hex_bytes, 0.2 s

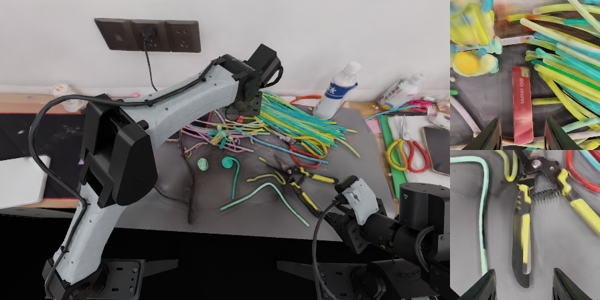R 247 485 89, -35 79 49, 81 0 59, 42. L 46 487 396, 5 88 47, 99 1 -13, 33. Camera 557, -1 89 46, 100 1 0

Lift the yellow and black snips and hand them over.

8008008008008008009157EE7FF89B8107E97D5A69
